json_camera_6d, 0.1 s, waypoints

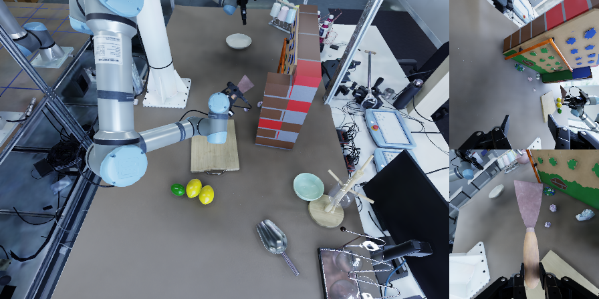R -3 -220 1155, 7 -15 99, 71 70 6, 28. L 126 -805 1445, 12 99 3, -10 4 -99, 70. Camera 1000, 1 -58 -82
{"right": {"position": [-0.003, -0.220, 1.155], "rotation": [0.704, -0.693, -0.154, 0.707, 0.704, 0.062], "gripper": 0.028}, "left": {"position": [0.126, -0.805, 1.445], "rotation": [0.988, -0.116, -0.107, -0.102, 0.043, -0.994], "gripper": 0.070}}

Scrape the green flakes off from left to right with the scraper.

{"right": {"position": [-0.003, -0.316, 1.174], "rotation": [0.881, -0.361, -0.305, 0.441, 0.860, 0.256], "gripper": 0.001}, "left": {"position": [0.096, -0.707, 1.376], "rotation": [0.994, -0.103, -0.035, -0.057, -0.218, -0.974], "gripper": 0.064}}
